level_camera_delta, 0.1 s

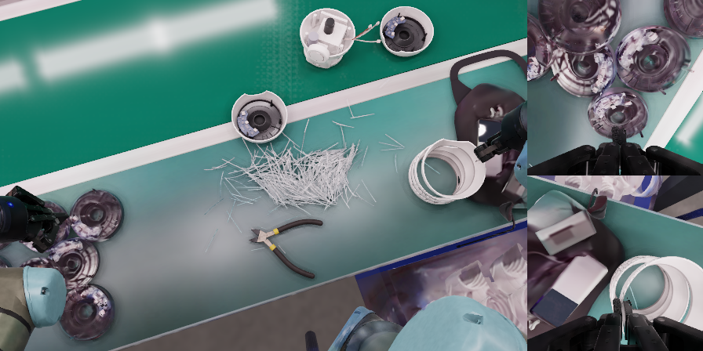R 410 873 297, -13 99 3, -85 -9 -51, 4. L -374 884 174, 27 94 20, -59 0 81, 0. Camera 1000, 0 96 28, 100 0 0

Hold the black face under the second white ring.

R500491500501500500496 L500500500
